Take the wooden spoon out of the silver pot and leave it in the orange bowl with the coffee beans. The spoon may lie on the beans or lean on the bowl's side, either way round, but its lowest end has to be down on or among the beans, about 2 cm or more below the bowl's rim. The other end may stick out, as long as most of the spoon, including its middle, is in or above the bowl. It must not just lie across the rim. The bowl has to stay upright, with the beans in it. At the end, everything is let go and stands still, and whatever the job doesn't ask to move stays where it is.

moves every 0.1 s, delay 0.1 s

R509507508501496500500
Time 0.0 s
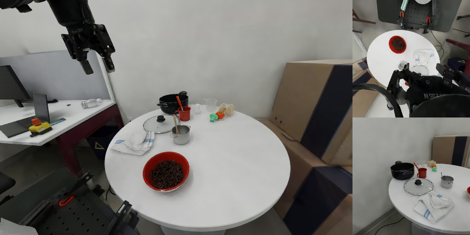C526 R445509341507599508407503537084e391427228

R519514516502492500500
R528521522502489501491
R534526525501487501491
R537528527501486501493
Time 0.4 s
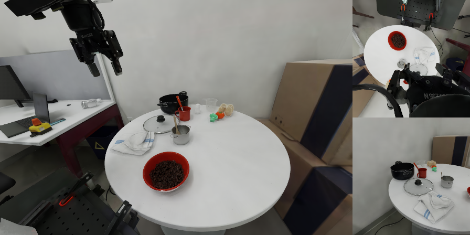C526 R449512346506599511405502532078e393424232

R529520522500489500500
R528519523500488500495
R529519526501487500495
R533521529501485500500
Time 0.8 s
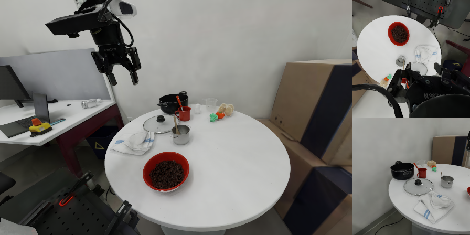C526 R457519352503599514402501521072e401419242

R527517523501489500500
R528519524501489500494
R529521526501487500494
R531523530502486501500
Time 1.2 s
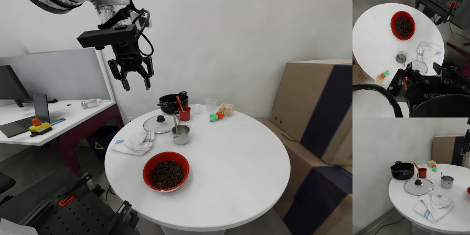C526 R465525358502599515400501509066e408417252

R525519525502489501500
R526521526502489501495
R527523528502488501495
R530525530502486501500
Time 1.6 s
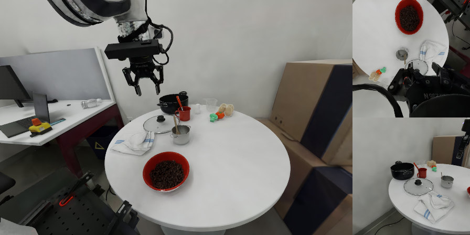C526 R472532364500598517400500498060e415416263

R525520524502489501500
R527523525502489501494
R528525527502488500494
R531528530503487500500
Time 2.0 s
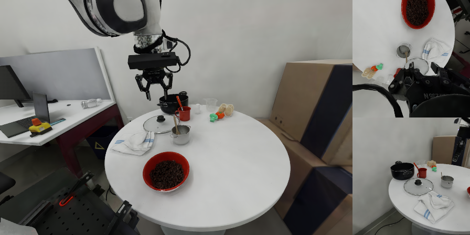C526 R479538370497598519401499487054e420417274

R525523525502489500500
R525526525502489500500
R526529526502488500500
R528531526503487500500
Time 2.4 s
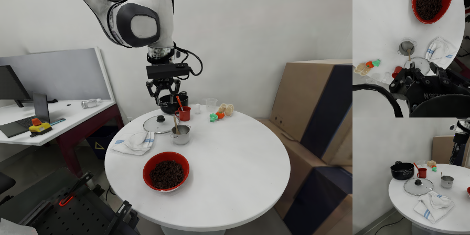C526 R485546376494598521403499476052e425420286

R526526521502490500500
R522526518502491500500
R516524517502491500500
R512521515502492500500
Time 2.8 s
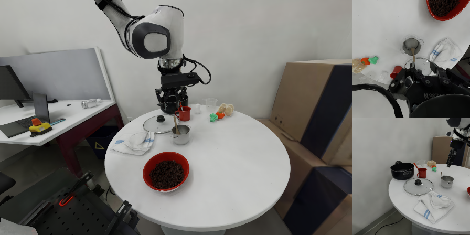C526 R491554381491597521406499466052e430425296

R510519514502493500500
R509515512502494500500
R508512510502495500500
R508510509503496500500
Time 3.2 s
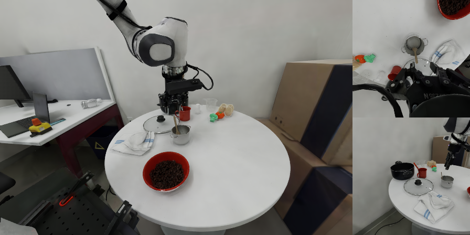C526 R492559384490597521408499460052e433428301

R508509508503497500500
R507509507502497500500
R507509507502496500500
R506507507502497500500
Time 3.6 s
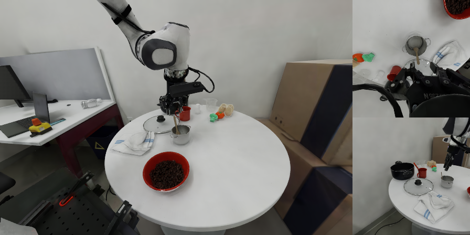C526 R493562385489597522410499457052e434430303

R505505506
R505502505
R504501504
R504500503
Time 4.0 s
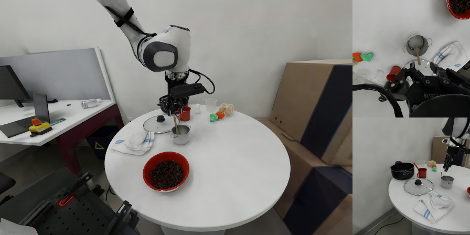C526 R494563386488597522410499456052e435431304

R503500503
R503501502
R502501502
hold
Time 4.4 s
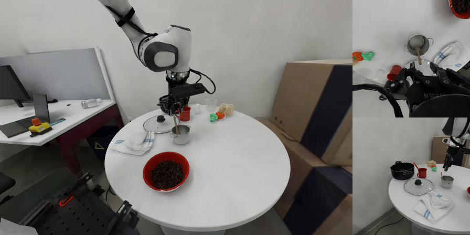C526 R494563387488597523411500455052e436431304

hold
hold
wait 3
R496513504
R493527508
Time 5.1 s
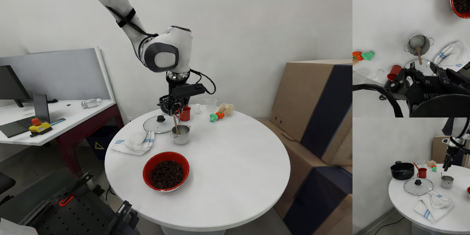C526 R494564387488597523411500455052e436432305

R492535509
R494539509
R498528507499500500460
R501515504500500500460
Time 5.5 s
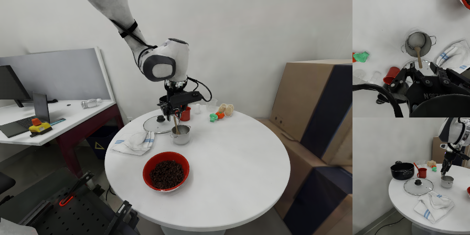C526 R492573389488597523411500455051e438435309

R503504503500500500460
R502498502500500500460
R501497501500500500468
R500498500500500500477
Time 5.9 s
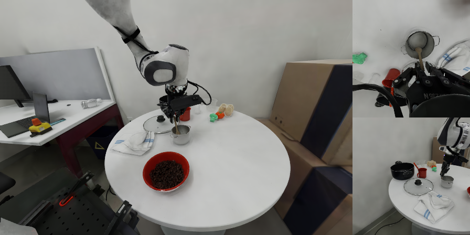C526 R492576390489597523411500455018e439437311

R499499499500500500486
R499499498500500501488
R499499498500500501488
R499499498500500501488
R498499499
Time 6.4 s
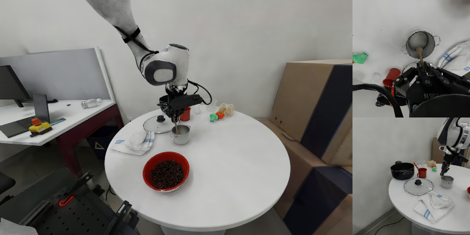C526 R493575390489597523410500456012e439437311

R498499499
R498499499
R498499499
R499490499
R499481499
R499462499
R500447498
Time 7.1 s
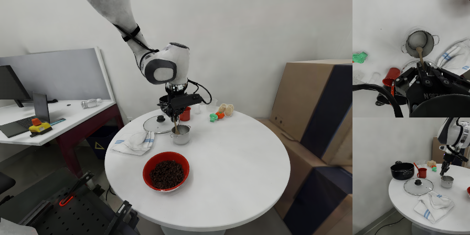C526 R492573391487596524411499455012e438436310

R501438497
R500436495
R498455494498502498490
R497476494497502498490
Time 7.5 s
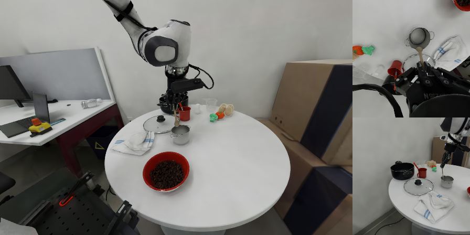C526 R493556392487596525411500454012e435430303

R496494494497502499490
R497503494497502499490
R499505494497502499490
R500503496497502498490
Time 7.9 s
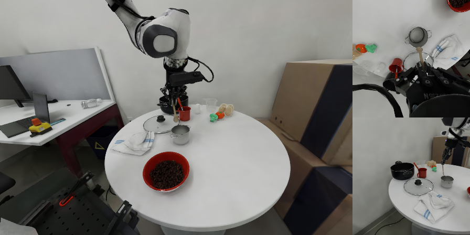C526 R492552391486596525411499454012e433428300

R500502497498501498490
R500500499
hold
R502499500
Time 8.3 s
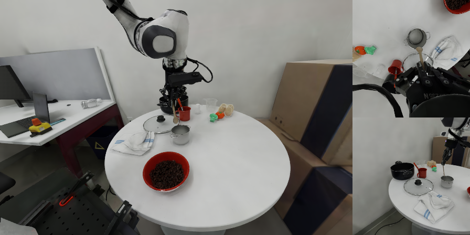C526 R492553390487597523411499455012e433428300

R502499500
hold
hold
hold
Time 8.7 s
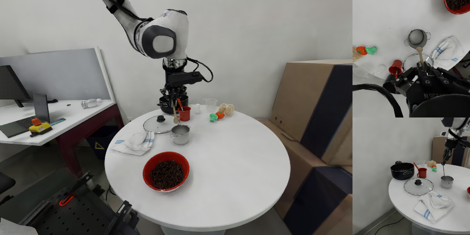C526 R492553390488597523411500455012e433428300

hold
hold
R495499487495500498490
R491499473490500495490
R487501461486500494490
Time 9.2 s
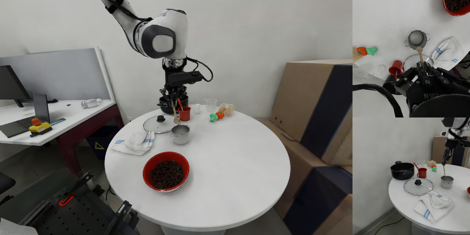C526 R492553388490597520411500455012e432427299

R483501455485500493490
R483501455486501494490
R483503454486501494490
R484505452485501494490
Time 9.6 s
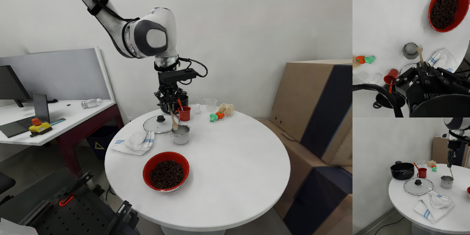C526 R489554376499600505411501454012e428424295

R485506453485501494490
R485509453485501494490
R486512453485502494490
R487514453484502494490
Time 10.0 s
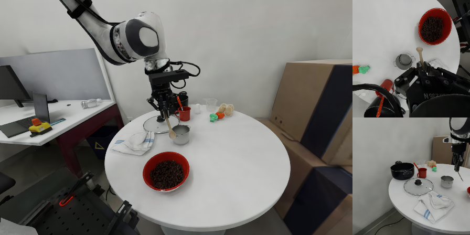C526 R484557363507599490411501454012e426422291

R488518455484502494490
R490522458485501494490
R491524460485501494490
R494529465486501494490
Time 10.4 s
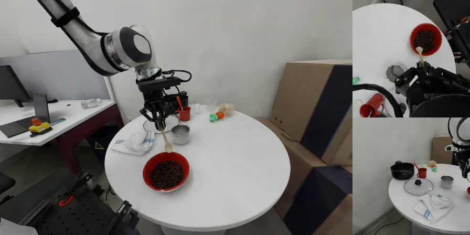C526 R480564350513596475411501454012e425422291

R496531472487502494490
R499531479488502495490
R502528485490501496490
R504523490492501496490
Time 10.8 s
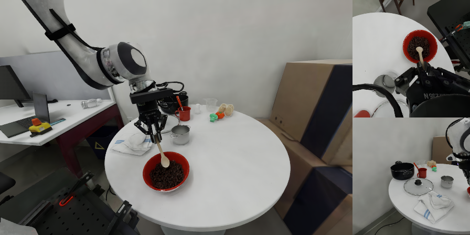C526 R477572341518592465411500454012e425423295

R506519494493501496490
R507516498495501497490
R508514501496501497490
R509512502496501497490
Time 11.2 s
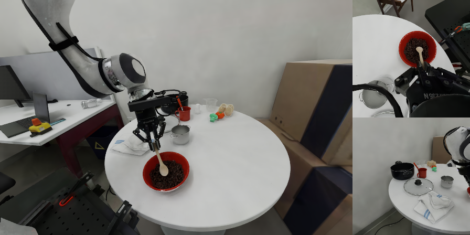C526 R475577337520589459411499454012e425426300

R509512503496501497490
R509512503496501497490
R509512503497501497490
R509509504497501498490
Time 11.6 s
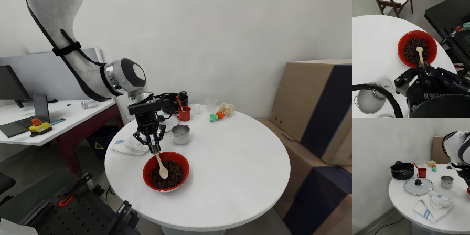C526 R475580336521588457411499455012e425427303

R509507504
R509504505
R509503505
R508503504
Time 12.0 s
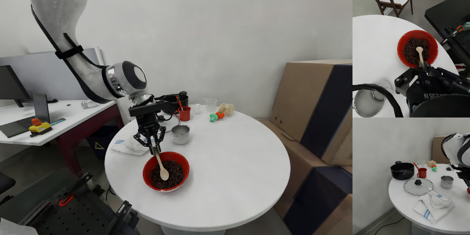C526 R475581336522587456411499455012e426429306

R508503504
R507503503
R505502501
R503501500
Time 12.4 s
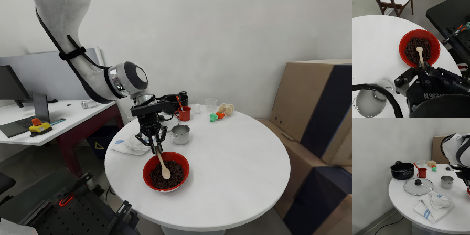C526 R477582338522587456411500455012e426429307

hold
R499498499
R499498499
R498499499
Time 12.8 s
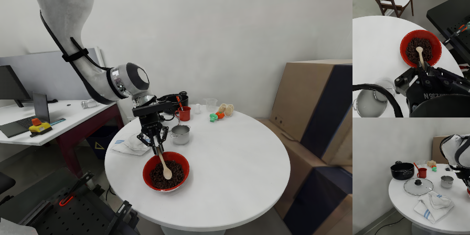C526 R478582338523586455411500455012e426430308

R498499499
R498499499
R498499499
R498499499
R498499499
R498499499
R498499499
R498499499
R498499499
R498499499
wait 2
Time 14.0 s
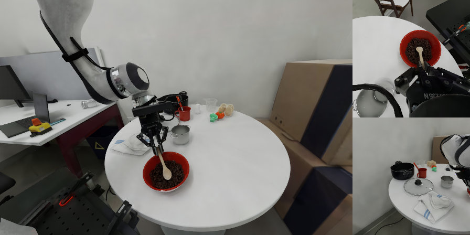C526 R478582337522586454410500456012e426430308

hold
hold
hold
hold
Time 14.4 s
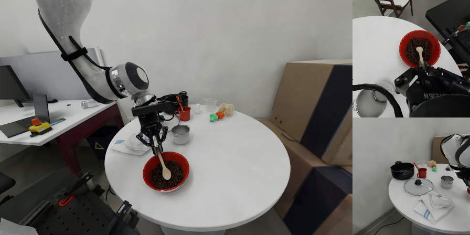C526 R477582337522586455410500456012e426430307

hold
R501500501500499500518
R501500500500499500518
R501500500500499500518
R501500500500499500511
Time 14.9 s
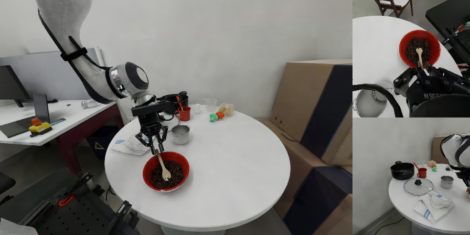C526 R477582337522586455410500455023e426430307

hold
hold
hold
hold
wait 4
